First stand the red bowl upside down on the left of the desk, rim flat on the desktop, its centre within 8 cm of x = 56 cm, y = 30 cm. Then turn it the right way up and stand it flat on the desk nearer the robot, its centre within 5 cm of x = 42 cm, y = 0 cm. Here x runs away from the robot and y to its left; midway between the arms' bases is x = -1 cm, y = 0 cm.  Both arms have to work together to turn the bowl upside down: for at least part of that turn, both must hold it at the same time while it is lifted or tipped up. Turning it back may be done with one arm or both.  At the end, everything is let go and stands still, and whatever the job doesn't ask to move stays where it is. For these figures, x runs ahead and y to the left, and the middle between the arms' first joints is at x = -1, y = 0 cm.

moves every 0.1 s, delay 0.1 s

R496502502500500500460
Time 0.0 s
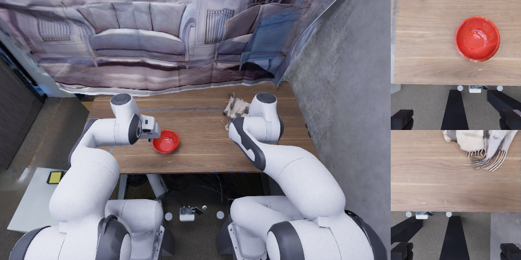C556 R563708370501600498600499501078e564621257 L437706370501600502600499503078e440621253

R492504504500500501460
R481511510500500502473
R474515514500500503495
R462522520500500504511
R456525523501500505500
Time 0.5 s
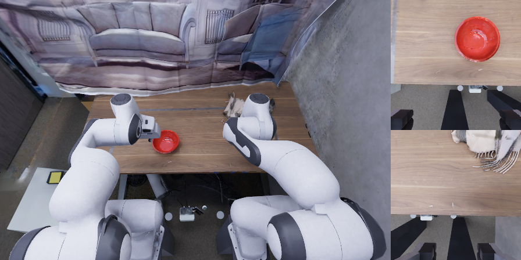C556 R554713374498600498600502502036e565619264 L437706370501600502600499503078e440621253

R450529526501500506500
R449530527500500506500
R449529528500500506500
R448529528500501506500
R448531527501501506500
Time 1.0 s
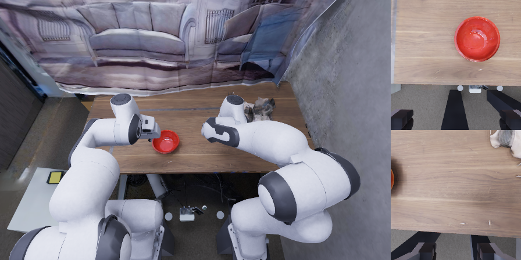C556 R529727386488599498599512502036e561615289 L437706370501600502600499503078e440621253

R448532526500500506500
R449532527500500507500
R449531527500500507500
R450533526501500506500
R450534525501500506500
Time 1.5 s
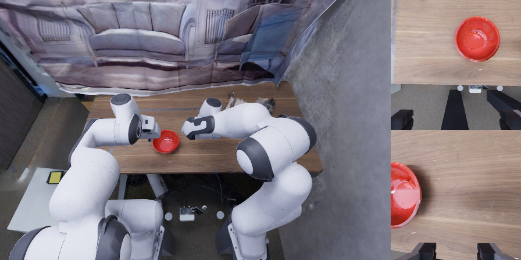C556 R502743398477597498597523502036e552620317 L437706370501600502600499503078e440621253

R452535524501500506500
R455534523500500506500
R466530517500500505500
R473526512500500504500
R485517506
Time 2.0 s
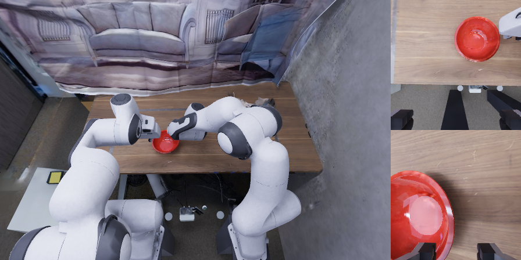C556 R480760407468595499595532502036e542633337 L437706370501600502600499503078e440621253

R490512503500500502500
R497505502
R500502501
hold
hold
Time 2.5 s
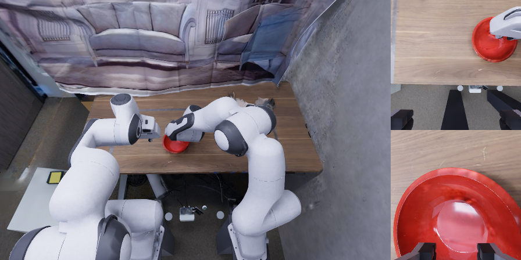C556 R477765408467594499594534502036e541637342 L437706370501600502600499503078e440621253

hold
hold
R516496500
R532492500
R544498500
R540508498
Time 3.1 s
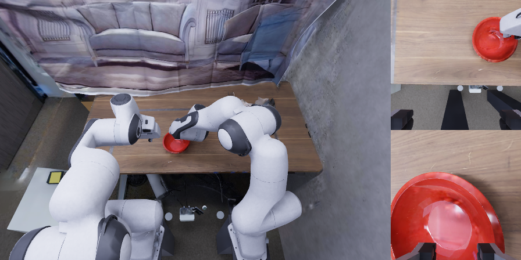C556 R485763409466594499594534502036e543636341 L437706370501600502600499503078e440621253

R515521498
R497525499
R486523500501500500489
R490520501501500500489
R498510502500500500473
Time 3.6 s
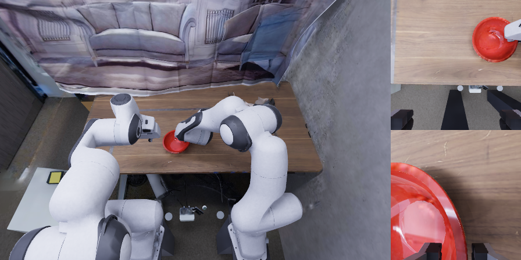C556 R490773408466594499594534503023e546639346 L437706370501600502600499503078e440621253

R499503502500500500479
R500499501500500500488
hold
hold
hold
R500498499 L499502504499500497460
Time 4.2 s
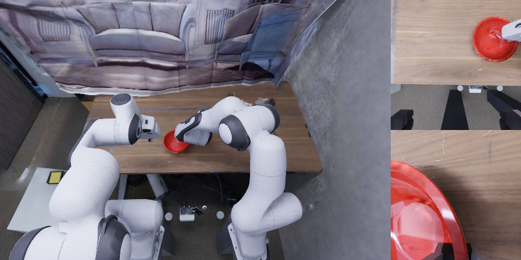C556 R489774409466594499594534503004e545641347 L437706370501600502600499503078e440621255

R500496499500500501496 L498505508497500494460
R499490500500500503496 L496511520498500486466
R499485500500500505496 L496515529499500480488
R499481501500500506496 L494520537500500474508
R498480501500500507496 L494522540500501471500
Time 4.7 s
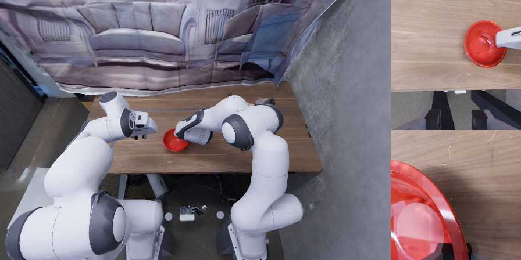C556 R489770409462593499593538503004e548639346 L435711378523597501597477504028e436617268

R495480501500500507496 L496522544501501470500
R496480502500500507496 L498522543500501470500
R495480504500500506496 L501522543500500470500
R494480505500500507496 L501522543500500470500
R493481506500500507496 L506524541501500471500
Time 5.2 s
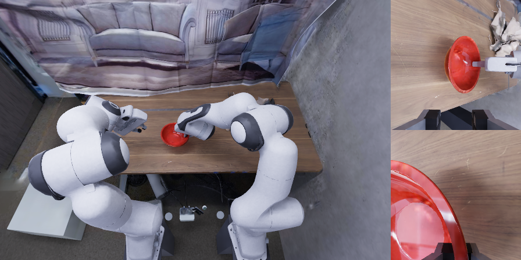C556 R487760411452588499588548502004e554635343 L434723398569572502572430503028e432617304

R492482507500500507496 L510524540501501471500
R493484508500500506496 L517520531501500474500
R491486508500500506496 L522517523500500476500
R494491506500500504496 L520508511500500484500
R496495504 L513504505501500490500
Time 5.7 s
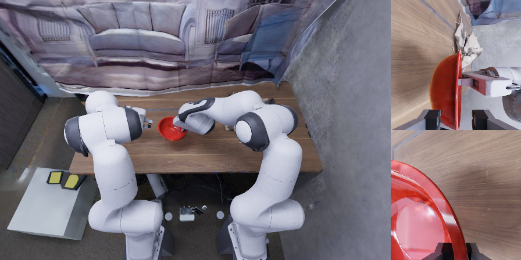C556 R483752414443582499582557502004e557634342 L441734413594533503533406502028e432632336

R498499502 L504499502501500496500
hold
hold
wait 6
L508501499500500500494
L517502498500500501494
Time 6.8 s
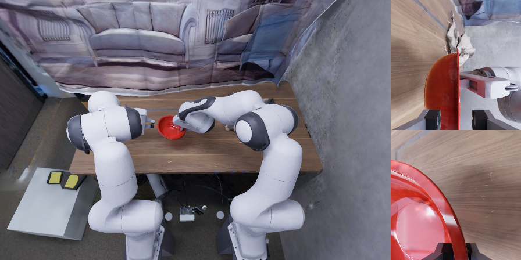C556 R482751415442581499581558502003e557634343 L444734414596527503527404501025e432634339

L520503498500500501491
L517503499500499501493
L507501500500499500484
L502501500500499500495
hold
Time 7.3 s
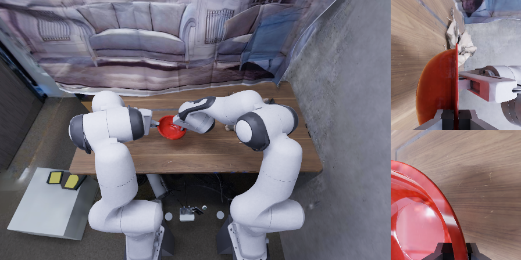C556 R483751415442582499582558502004e557634343 L450736414596528502528404501003e434633338

hold
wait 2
R497501500500499505496 L501496500500499504498
R495502500500499510496 L501492500500499509498
R490504500500500517496 L502485500500500517498
R488504501500500521496 L503482501500500521498
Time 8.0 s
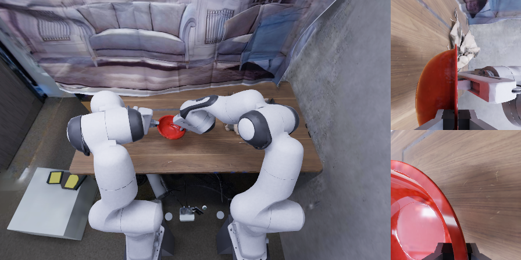C556 R481752415435576498576565502004e560637346 L450733414593536503536407501003e435630334

R483502501500500523496 L501480500500500522498
R482501501500500523496 L500480500500500522498
R479500501501500522496 L498481501499500522498
R477499503501500521496 L497481502499500522498
R477498504500501517536 L493485503500500517498
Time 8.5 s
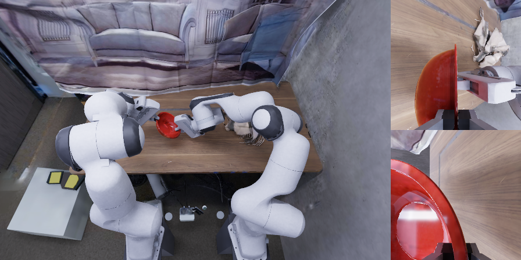C556 R472752416411545497545589501004e574650356 L450723415573569502569427502003e438621318

R478498504500501512536 L490488503500500513498
R485496505501500505530 L484494503499499506498
R492495507501500501508 L481496505
R505494507 L478500506496496499498
R513494505 L477502507493492499498
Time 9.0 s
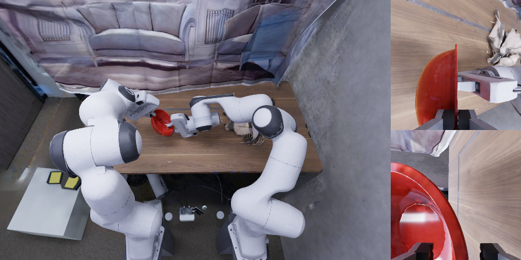C556 R463750418405531497531595501039e576658361 L444719417562579502578438504003e437619314

R522490505502498499500 L479505507484481498498
R525485505505496498500 L480506507477473496498
R518491504512490494500 L479510507471466495498
R509500503517486491500 L478511508467462495498
R497511504520483489500 L480514507464462495498
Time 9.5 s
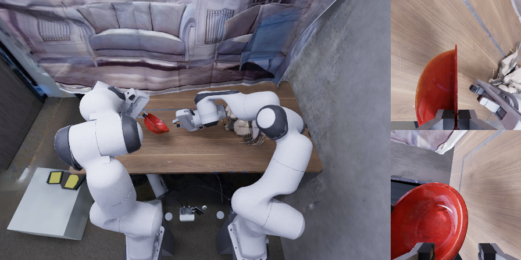C556 R471744421407537492535592517038e577652357 L433723419567575502558446560003e436623322

R494515506522482489500 L481515508464463494498
R491518506523481488500 L480517509463464494498
R489520506523481488500 L480519508463464495498
R488524506523482488500 L482521507462466495498
R489526507523482489500 L484523506461466495498
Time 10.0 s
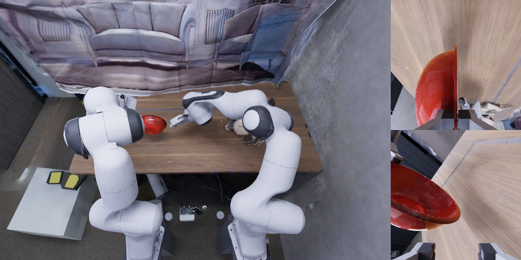C556 R466751423421559482536568565038e565652359 L424732422574568502494503600003e434630334

R491530506522482489500 L485526506460467494498
R492530507522482489500 L484527506460467494498
R488531507523482489500 L486529506459469494498
R485532506524482489500 L488530505458469495498
R484530505522484489500 L491529505462474495498
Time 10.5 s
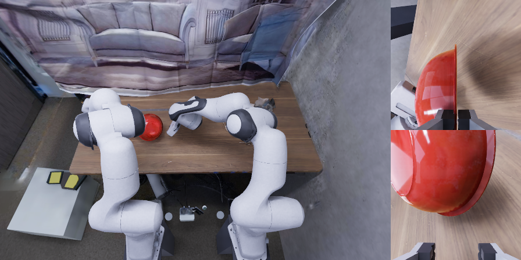C556 R459766425439578488516528595038e552658361 L417747424581559502448569551003e431642347

R487527505520485490500 L493526504467477496498
R486520505514489493500 L494519503477485497498
R484517504508494496500 L496515502486491498498
R483512503504498498500 L498509501494496499498
R483509503 L498506501
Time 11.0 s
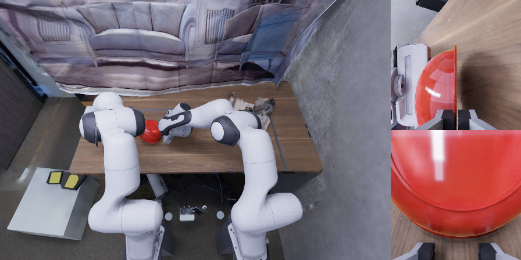C556 R450777426450586498497501600038e539664361 L414759424584554502446584499003e428651354

R489504503 L503505501
R491501502 L510507501
R493500500 L510510500499501502514
R493500499 L507513500499501504507
R491500498 L501518499499501513512
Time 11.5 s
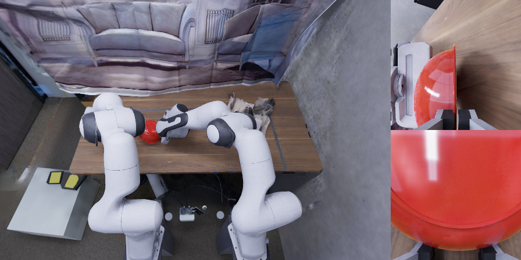C556 R447779427451587499498500600038e536667361 L413761425583556503444583498008e429652354

R490499498 L498522499499501521500
R489500498 L496523499499501527500
R489500498 L496522498499501527500
R489500498 L498523497499500525500
R489500498 L501522498499500522500
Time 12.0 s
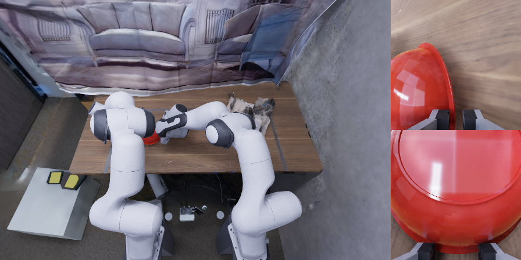C556 R446779427451587499498500600038e535668361 L406771425553585502415553498012e439651354

R490500498 L504518499499501516500
R491500498 L505516500499501512500
R497499498 L501509500499500505500
R503499498 L497504500
R509497499 L491499501499500498507
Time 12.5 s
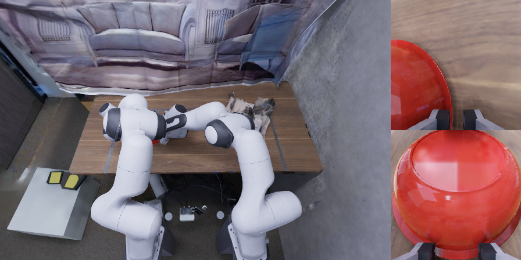C556 R445780426451587499498500600038e535668361 L403779424531595501405531497012e447653355

R514497499 L484499501500501499506
R515497500 L484499501
R511499500 L489499500
R505500500 L496499501
R503500500 L497500501
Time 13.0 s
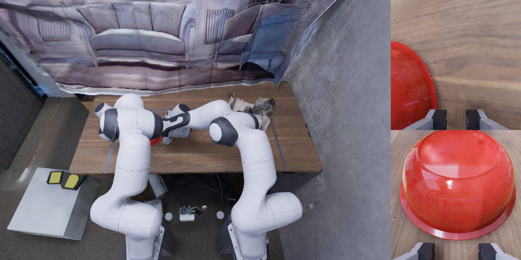C556 R450778426450587498497500600038e538666361 L399778424533594501406533498017e444654356

R502500500 L498500500
R502500500 L498499500
R503501501 L498499500
R503501501 L498499500
R502500500
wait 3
